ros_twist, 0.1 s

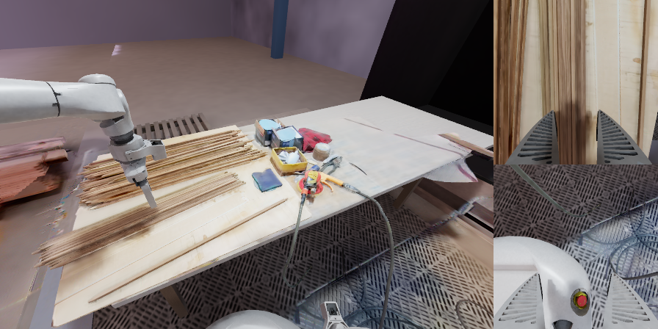R 221 -227 -276, 25 0 -97, 1 -100 0, 119. L 526 369 116, 0 0 -100, -84 -54 0, 73. Base. Camera 53 26 646, 78 1 -63, 1 -100 0

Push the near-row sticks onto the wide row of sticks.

finished: true
